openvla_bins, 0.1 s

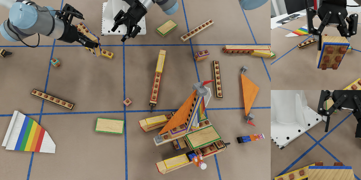R -200 -222 803, 51 3 86, 70 57 -43, 64. L -86 -260 834, -66 70 28, -60 -71 37, 79. Camera 816, 5 -41 -91

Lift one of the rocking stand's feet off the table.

134 127 129 132 131 130 69 128 128 128 128 128 128 230
